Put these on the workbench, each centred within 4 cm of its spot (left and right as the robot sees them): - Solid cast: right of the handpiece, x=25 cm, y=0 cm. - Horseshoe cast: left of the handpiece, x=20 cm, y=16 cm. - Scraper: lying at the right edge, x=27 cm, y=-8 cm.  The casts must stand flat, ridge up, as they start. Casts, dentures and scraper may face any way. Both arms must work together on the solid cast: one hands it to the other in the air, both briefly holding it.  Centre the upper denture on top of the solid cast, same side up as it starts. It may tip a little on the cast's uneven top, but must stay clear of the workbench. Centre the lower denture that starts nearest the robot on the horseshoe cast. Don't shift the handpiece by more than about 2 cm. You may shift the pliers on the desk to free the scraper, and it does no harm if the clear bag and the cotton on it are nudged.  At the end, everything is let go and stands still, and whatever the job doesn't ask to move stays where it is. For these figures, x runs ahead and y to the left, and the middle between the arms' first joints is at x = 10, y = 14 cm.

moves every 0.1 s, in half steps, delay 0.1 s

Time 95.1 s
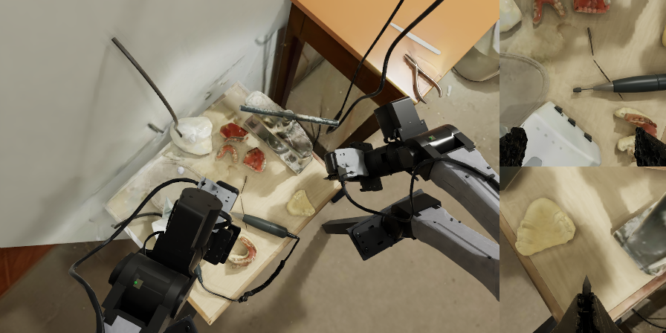C579 R546683280439579488484503599006 L484657258518591537590501456073

R466510503504498522500
R468488510504498522500
R468476510504498522500
R468468510504498522500
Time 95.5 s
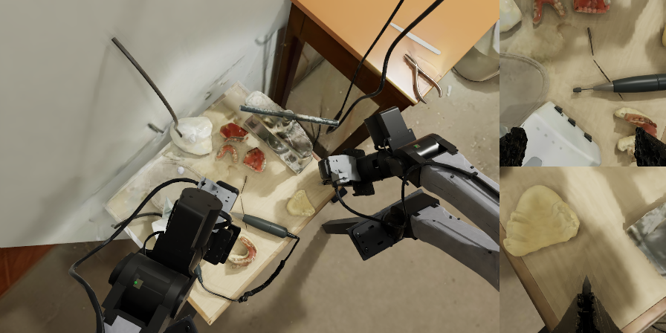C579 R545688279439579487484504599006 L484657258518591537590501456073

R471468507505498520500
R472468503505496520500
R473468501503496519500
R473468501503496519500
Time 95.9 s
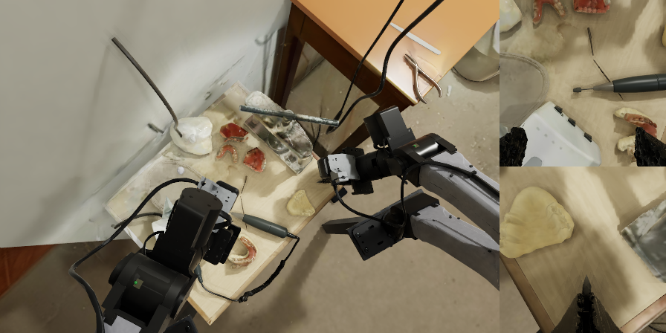C579 R545688280439578488485503599006 L484657258518591537590501456073

R475468501503496519500
R475468501503496519500
R475468501503498519500
R474468503503498519500
R474468503503496519500
R475468501503496519500
R475468501503496519500
R475468501503496519500
R474468503503496519500
R474468503503496519500
R475468501503496519500
R475468501503496519500
R475468501503496519500
R475468501503496519500
R475468501503496519500
R477470502503498518500
R481476503502498515500
R485482502499498510500
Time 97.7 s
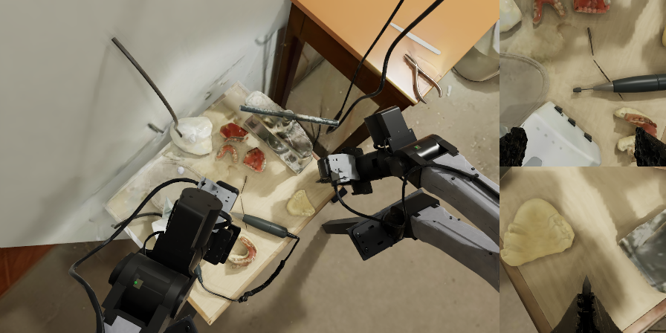C579 R543686280435575489484501599006 L484657258518591537590501456073

R489488501498500508500
R491490502498500506500
R491490502
R491490502
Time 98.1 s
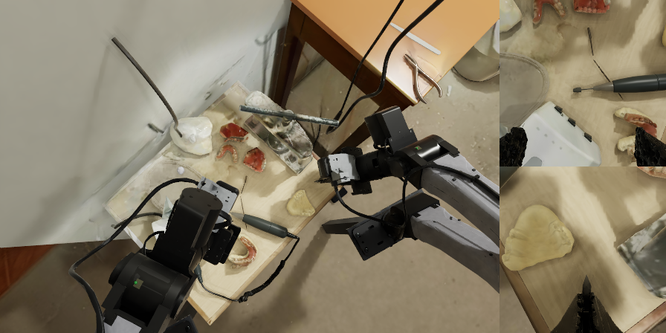C579 R543685280435575488483501599006 L484657258518591537590501456073

R491490502
R493490504
R493490504
R490500508502500507500
R489510511504500507500
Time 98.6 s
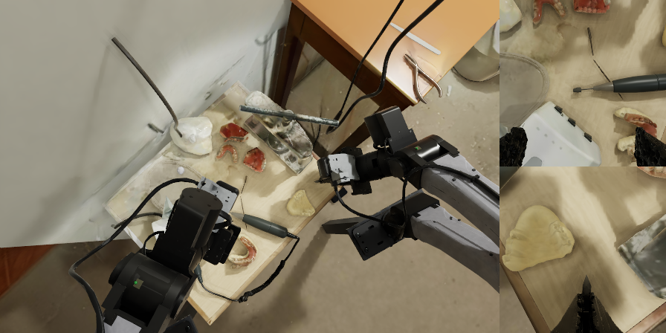C579 R542685280434575489483500599006 L484657258518591537590501456073

R490522508502500507500
R494530498
R497528495
R495522496
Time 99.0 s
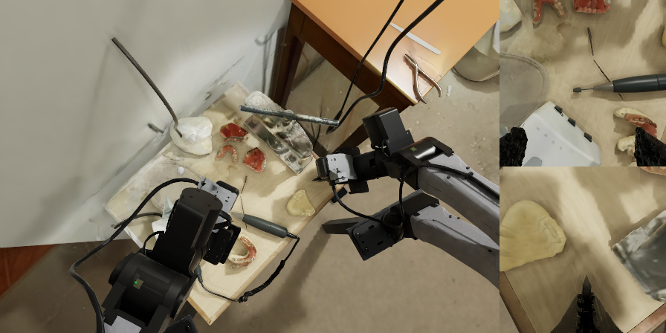C579 R542689281434574490483498599006 L484657258518591537590501456073

R495518496
R497518495495500503500
R498518493493500502500
R498520491493500502500
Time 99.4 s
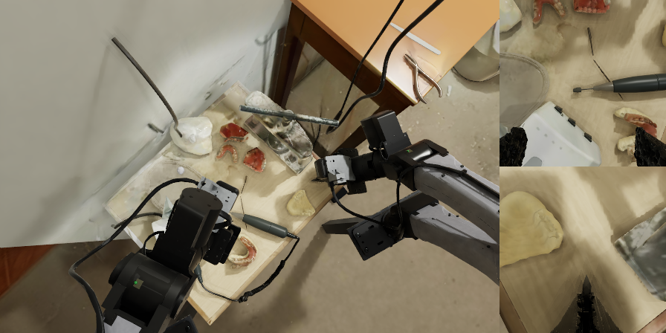C579 R542691281433574491484498599006 L484657258518591537590501456073

R498514491493500502500
R498508491495500503500
R498504493
R498504491
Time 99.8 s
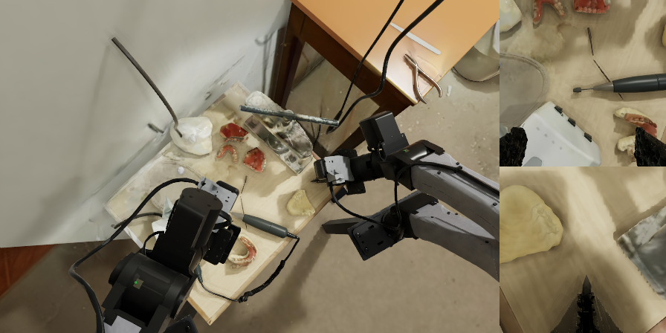C579 R542693281433574490483498599006 L484657258518591537590501456073

R498504491493500502500
R499504489493500502500
R499504489493500502500
R499504489493500502500
R499504489493500502500
R499504489493500502500
R499504489493500502500
R499504489493500502500
R500504492
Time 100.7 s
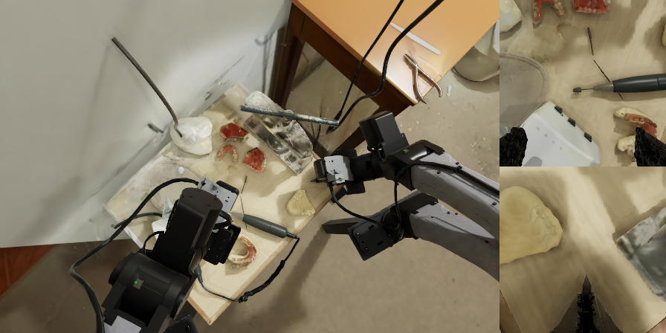C579 R541692281433573490483498599006 L484657258518591537590501456073

R500506492
R502506492
R504506493
R504506493
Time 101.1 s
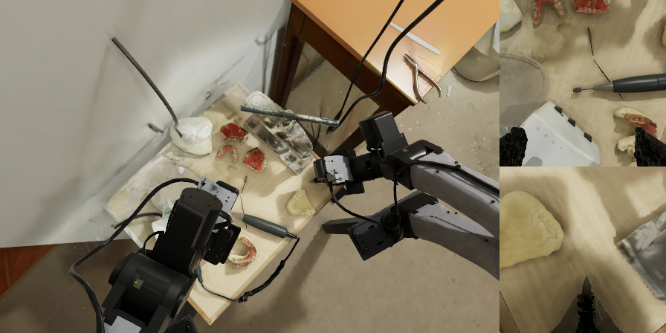C579 R541692281432572489483499599006 L484657258518591537590501456073

R504506493497500497524
R504506493497500497524
R504504495499500498514
R503504497
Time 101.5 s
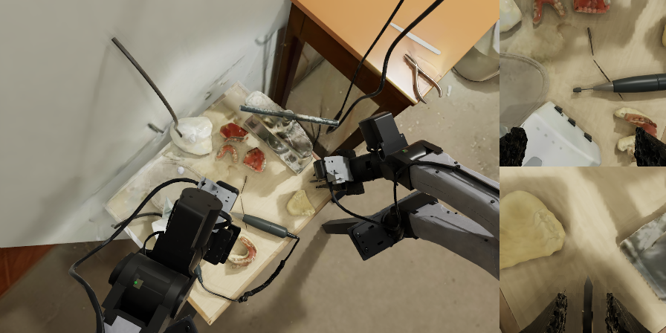C579 R541693280432572489483500599029 L484657258518591537590501456073

R503504497
R503504497
R503504497
R503504497
R505504497
R505504497
R505504497
R504504499
R504504499
R504504499
R504504499
R504504499
R504504499
R504504499
R504504499
R505494495497500497500 L508500510505508497500
R507486491495500496500 L513502520508516494500
R509474490495500496500 L518510540515528490500
R507460489495500496500 L524518554521540485500
R505442497499500498500 L522530562523546484500
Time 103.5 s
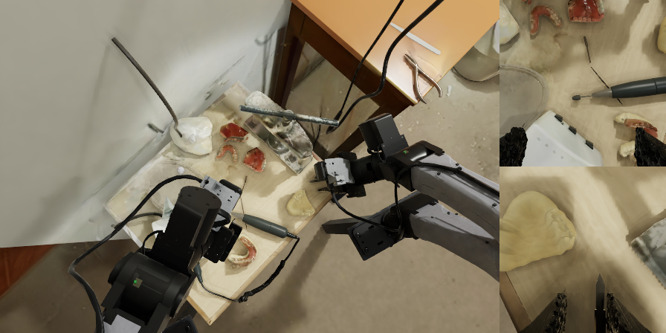C579 R542692278433573486483504599029 L485657261523589540586501448073

R503432503499498496500 L525536567523552484500
R514424504500498492500 L530536566526554482505
R524422502502496486500 L531532569528556481505
R551432510505494474500 L530530564529556479500
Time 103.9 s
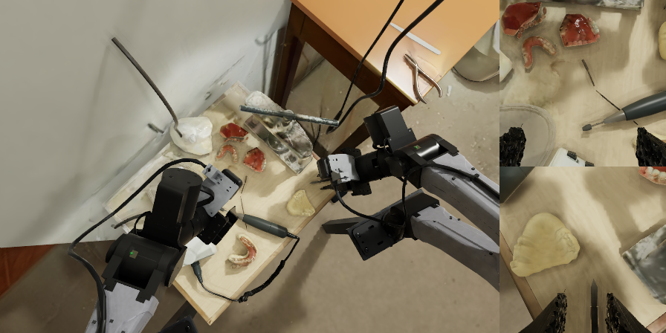C579 R542681279434574486482503598029 L486664270537584541573501432078

R576446519508494463500 L530528564529556479500
R598460527509494453500 L528530564529554479500
R609468526507494446500 L526530565529552479500
R615470525505494443500 L535534568526542480500
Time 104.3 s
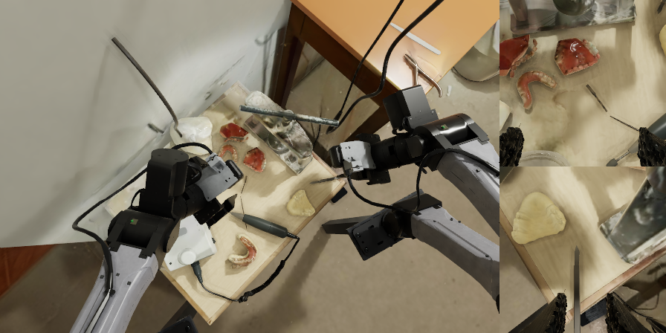C579 R553674286448585492484499599029 L488671278551577537557502418078

R617468528506492441500 L547536571523532484500
R613468527505492445500 L557534565518522486500
R609468528504494447500 L561534556515514490500
R586472519503496459500 L556526538511510491500
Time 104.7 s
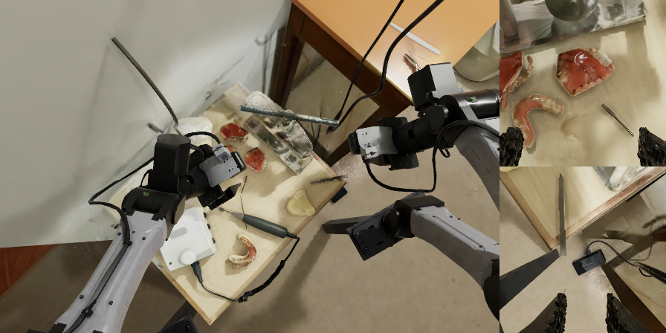C579 R568670293470595496484499599029 L492681286557574535549504413078

R563474513502498469500 L551520526507510491500
R541480503499498481500 L532506521507506491500
R528484497497498487500 L519498522505502491500
R520486495496498491500 L516496517504502493500
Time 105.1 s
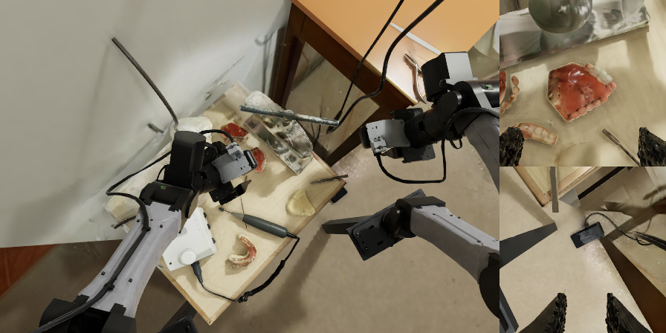C579 R574669295479598498483499599029 L496683288559573535546506411078

R516484496498498493500 L515498512502502492500
R514484495498500493500 L515498512502502492500
R513484497 L514498510502502492500
R513484497 L514500510502504494500
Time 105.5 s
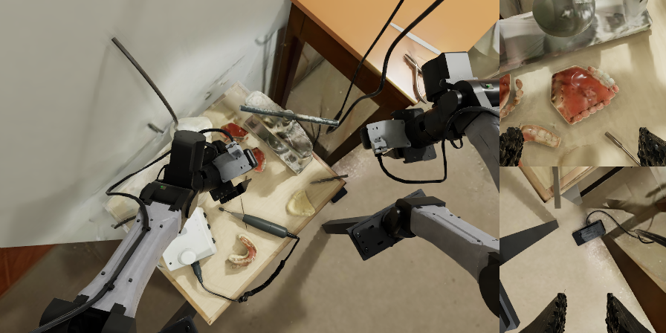C579 R574669295480598497483499598029 L497683288559573536546506412078

R513484497 L514500510502504494500
R511484497 L514500508502504494500
R511484497 L514500508502504494500
R511484497 L514500508502504494500
R511484497 L514500508502504494500
R511484497 L514500508502504494500
R511486499 L512500508500504494500
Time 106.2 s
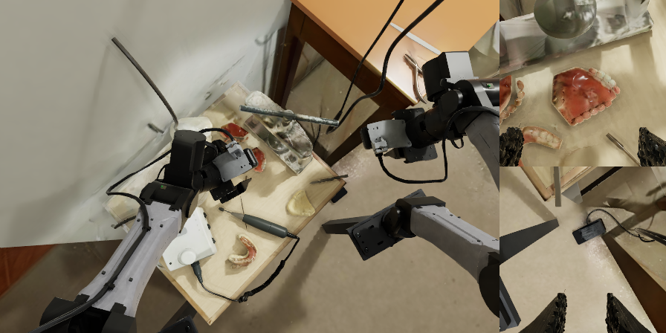C579 R574668295481598497482499598029 L497683289559572536546506412078

R509492496 L511500505500502494500
R505498497 L508498502
R503500497 L506498500
L504498499
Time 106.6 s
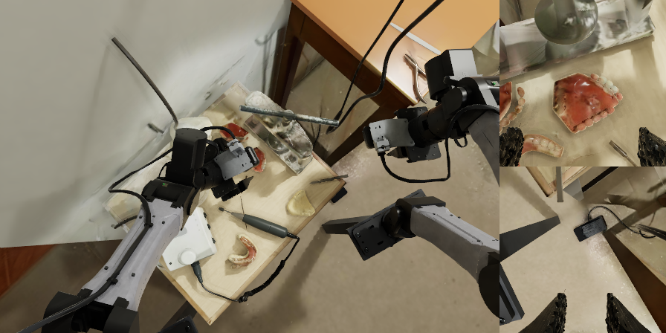C579 R575667295482598497483500599029 L498683290560571536546506411078

L505500497
L503500497
L503500497
L503500497
L503500497
L503500497
L503500497
L503500497
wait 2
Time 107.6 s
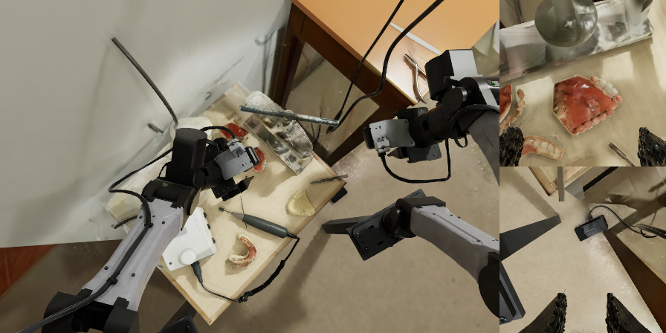C579 R575667294483598497483500598029 L498683290561571536546505411078

hold
hold
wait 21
L507504506502496501500
L512506509502492501500
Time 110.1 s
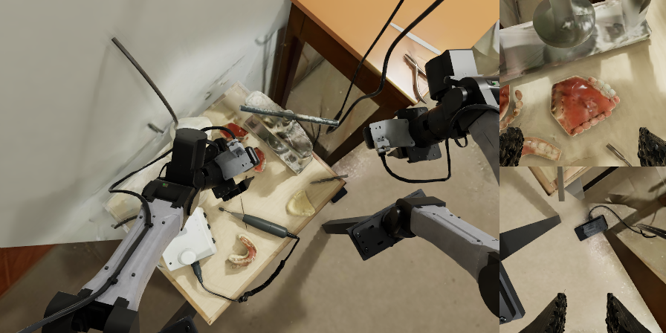C579 R575667294483598497483500598029 L498683290561570536546505411078

L522512512502490501500
L527516516501488502500
L522520518501490502500
L515520521503492505500
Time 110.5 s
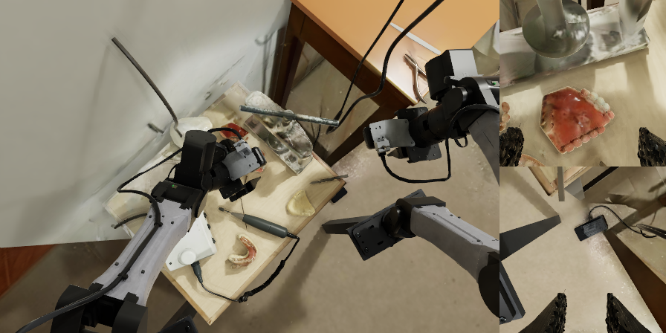C579 R575667294483598497483500598029 L503686290562570536547503412078

L508518525503492503500
L509514529505494504500
L512508532507494504500
L515504535509496505500
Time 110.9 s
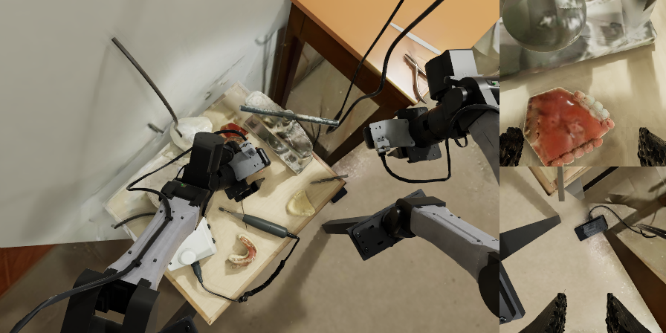C579 R575667294483598497483500598029 L505691290561571534548501412078

L515496537510496503500
L511496536510496503500
L506492533510494503500
L503490528507494504500
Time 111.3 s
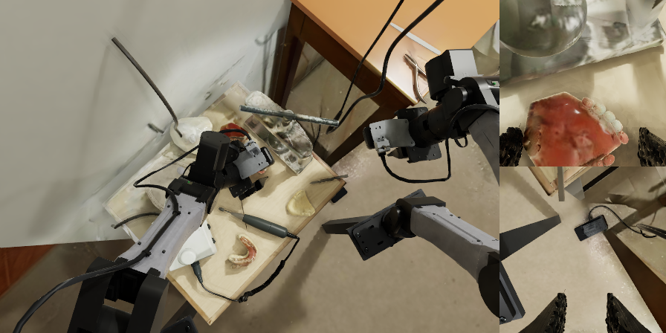C579 R575667294483598497483500598029 L507693292561571535548502412078

L502490523507494504500
L500490523507496504500
L498490522507496504500
L498490522507496504500
L500492523507496504500
L498490522507496504500
L498490522507496504500
L499490520507496504500
L499490520507496504500
L498490522507496504500
L499492520507496504500
L499492520507496504500
L499490520507496504500
L499490520507496504500
L499492520505496504500
L499490520507496504500
L499490520507496504500
L499492520505496504500
L499492520505496504500
L499492520507496504500
L499490520507496504500
L499490520505496504500
L499492520505496504500
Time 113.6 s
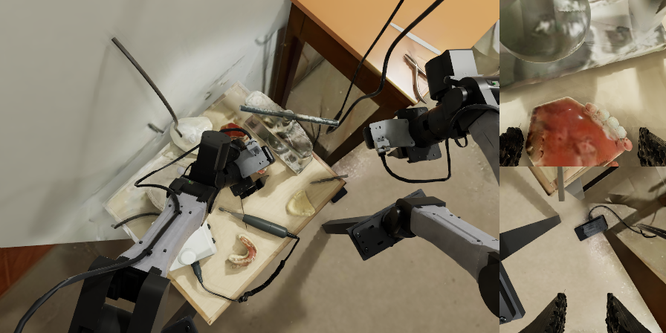C579 R575667294483598497483500598029 L507693292561570535548502412078

L499492520505496504500
L499492520505496504500
L499492520505496504500
L499490520505496504500
L499492518505496504500
L499492512505498504500
L500494508
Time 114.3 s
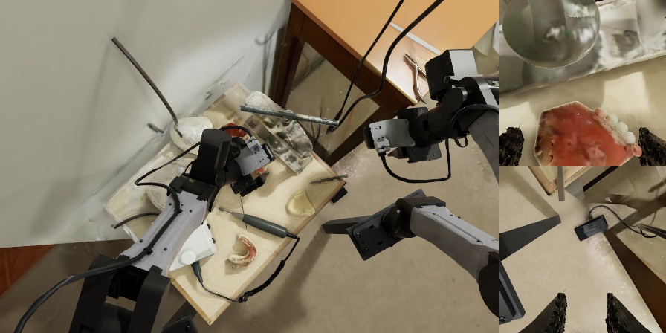C579 R575667294483598497483500599029 L507692294560571537549504413078

L500494508
L500494508
L500494506
L500494506
L500494506
L500494506
L500494506
L500494506
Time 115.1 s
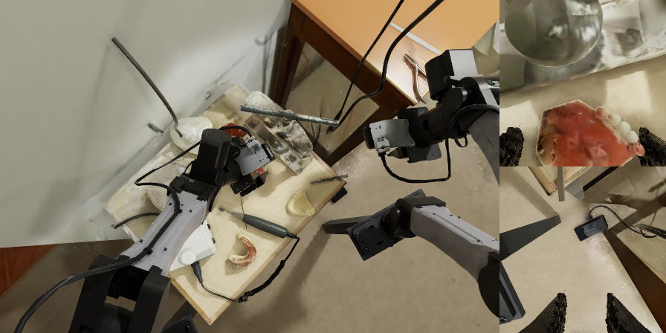C579 R575667294483598497483500599029 L507693294560571537549504413078

L502494507
L501494504
L501494504
L501496502
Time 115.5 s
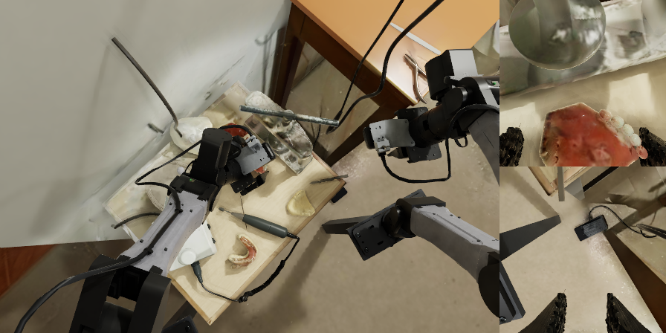C579 R575667294483598497483500599029 L507692294559571538550505413078

L501496502
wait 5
L501500498500500500495
L501500498500500500495
L501500498500500500494
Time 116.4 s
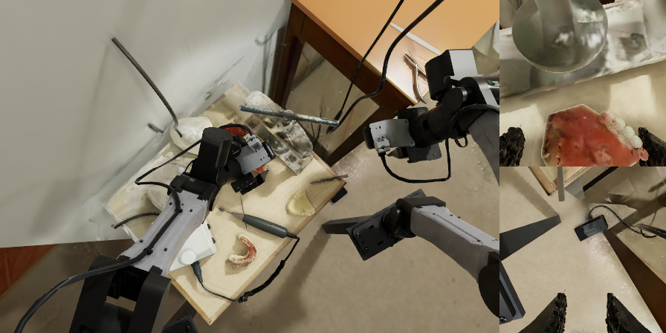C579 R575667294483598497483500599029 L507692295559571538550505413075

L500500500500500500494
L500500500500500500494
L498498499500500500494
L500498500500500500494
